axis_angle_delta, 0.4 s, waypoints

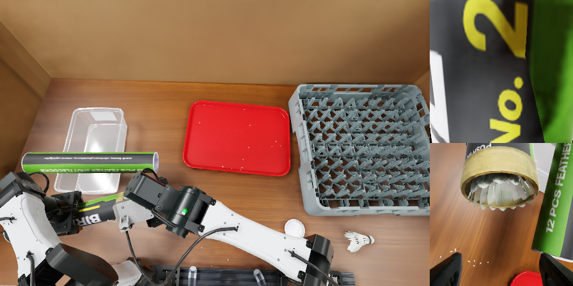R 200 227 228, 23 52 -82, 86 29 42, 59. L 162 449 134, 0 -7 -100, 98 19 -1, 68. Camera 75 54 891, 41 0 -91, 3 -100 1

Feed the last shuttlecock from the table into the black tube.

right position: 1.9 -1.7 0.6; rotation: 0.12 0.14 -0.98 4.6; gripper: 7.4
left position: -0.1 0.1 0.0; rotation: -0.26 0.96 -0.01 0.3; gripper: 2.7
